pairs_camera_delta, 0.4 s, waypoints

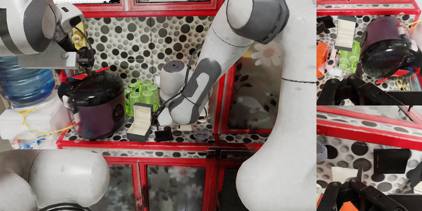R 42 96 1035, -2 65 76, -99 8 -10, 87. L -258 -101 747, 5 46 89, -100 -1 6, 88. Camera 714, -3 -85 -53

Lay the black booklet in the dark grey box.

R: position x=-13 y=+22 z=+20 rotation rx=+0.4 ry=-0.9 rz=-1.2
